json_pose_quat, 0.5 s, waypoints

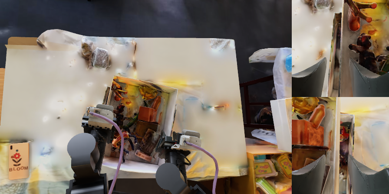R 365 100 290, 85 5 -53, 5 -100 -2, 39. L 374 327 280, 81 4 -59, 4 -100 0, 39. Camera 385 284 863, 15 -14 -98, 20 -97 17
{"right": {"position": [0.365, 0.100, 0.290], "rotation": [0.021, -0.874, -0.017, -0.486], "gripper": 0.039}, "left": {"position": [0.374, 0.327, 0.280], "rotation": [0.012, -0.891, -0.019, -0.453], "gripper": 0.039}}

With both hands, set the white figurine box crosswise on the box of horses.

{"right": {"position": [0.362, 0.090, 0.380], "rotation": [0.022, -0.820, -0.009, -0.572]}, "left": {"position": [0.375, 0.327, 0.355], "rotation": [0.000, -0.892, -0.006, -0.453]}}
